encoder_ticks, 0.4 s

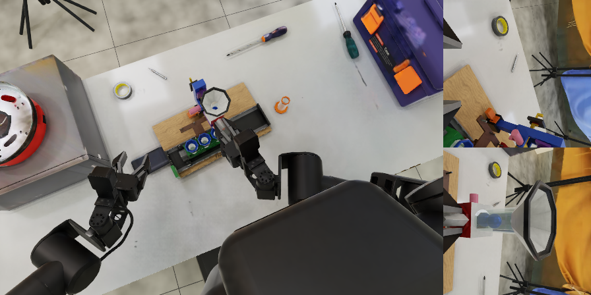R joints 8 -30 50 -132 -28 24 -53, 335 -21 216, 90 18 -39, 18 -98 -2, 17. L joints -65 87 -121 -128 58 -14 24, 343 237 191, 75 -40 -53, -47 -88 0, 57. Camera 158 49 893, 18 -7 -98, -36 -93 0
2140,1703,2617,541,1727,2322,1445,17,1309,3043,673,595,2710,1893,2326,57

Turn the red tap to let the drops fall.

2160,1690,2602,545,1702,2265,1479,16,1309,3043,673,595,2710,1893,2326,58
